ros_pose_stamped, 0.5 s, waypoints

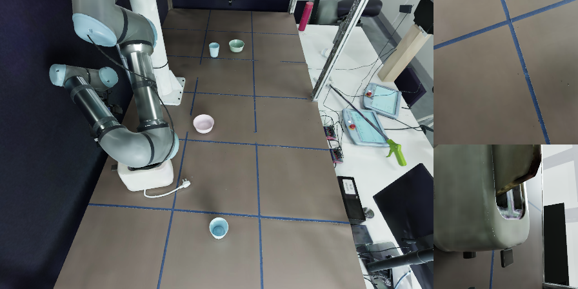R -102 -609 203, 28 -78 -56, 3 -57 82, 87. L 420 835 213, -5 7 -100, -29 -96 -5, 88. Camera 418 -1135 1015, -3 58 -82, 100 6 1
right_pose: {position: {x: -0.1020, y: -0.6093, z: 0.2033}, orientation: {x: 0.879, y: 0.081, z: 0.120, w: 0.455}}
right_gripper: {position: 0.0871}
left_pose: {position: {x: 0.4200, y: 0.8355, z: 0.2127}, orientation: {x: -0.989, y: 0.144, z: 0.028, w: 0.029}}
left_gripper: {position: 0.0878}

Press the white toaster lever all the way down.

right_pose: {position: {x: -0.0912, y: -0.6311, z: 0.1917}, orientation: {x: 0.878, y: 0.066, z: 0.141, w: 0.453}}
right_gripper: {position: 0.0351}
left_gripper: {position: 0.0396}
